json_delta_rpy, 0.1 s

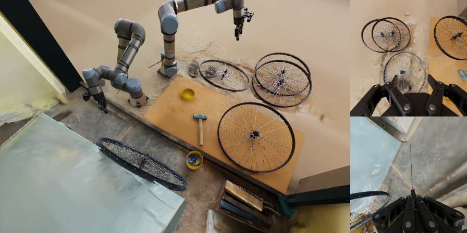R 12 -536 207, 34 -25 -90, -64 64 -42, 1. L 510 518 438, 34 6 -94, 17 -99 0, 87. Camera 808 -764 1251, -30 41 -86, 81 59 0

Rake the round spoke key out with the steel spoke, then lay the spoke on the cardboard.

{"right": {"position": {"x": -1.0, "y": -2.0, "z": 0.6}, "rotation": {"roll": 0.1, "pitch": -0.3, "yaw": 0.2}, "grip": 0.00}}
